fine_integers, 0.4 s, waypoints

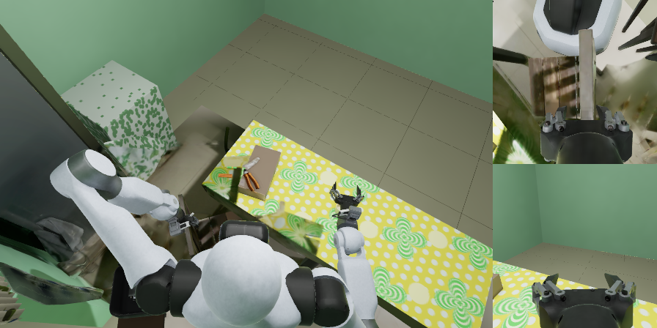R 493 -417 876, 94 -20 -28, -20 -98 3, 90. L 304 254 724, 5 -16 -99, -33 93 -17, 59. Camera -102 -11 1965, 52 3 -85, 5 -100 0
49250,-41745,87625,23935,-2140,17975,8980,30414,25392,72386,-5343,30605,-2655,5944

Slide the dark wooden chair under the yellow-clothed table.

49266,-41716,87661,23937,-2132,17963,8980,31775,23085,72164,-4861,30720,-2603,5936
